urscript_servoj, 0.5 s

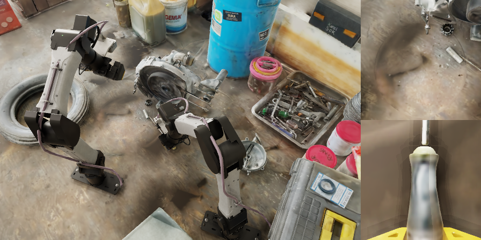R joints 52 111 69 -32 0 -5, 245 58 23, 17 24 -96, 84 -54 1, 20. L joints 13 78 99 -84 6 12, 278 312 312, 48 0 -88, -1 -100 0, 94. Camera -291 -192 983, 55 21 -80, 36 -93 0
servoj([0.9137, 1.9306, 1.2063, -0.5581, -0.0070, -0.0813]) # right
rq_move(200) # right
servoj([0.2255, 1.3528, 1.7240, -1.4592, 0.1126, 0.2104]) # left
rq_move(0) # left

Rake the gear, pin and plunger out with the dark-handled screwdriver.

servoj([1.0187, 1.9303, 1.1982, -0.5560, -0.0090, -0.1296]) # right
rq_move(255) # right
